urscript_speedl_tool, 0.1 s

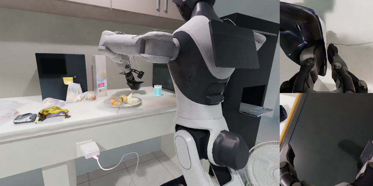R 414 -128 1292, -52 58 62, 77 0 64, 120. L -60 197 1179, 29 86 43, -28 50 -82, 6. Camera 279, 0 22 98, 100 0 0

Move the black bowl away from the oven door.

speedl(in_tool([0.000, 0.000, 0.000, 0.00, 0.00, 0.00]), a=5) # right
rq_move(0) # right
speedl(in_tool([-0.139, 0.054, -0.048, 0.09, -0.24, -0.47]), a=5) # left
rq_move(255) # left
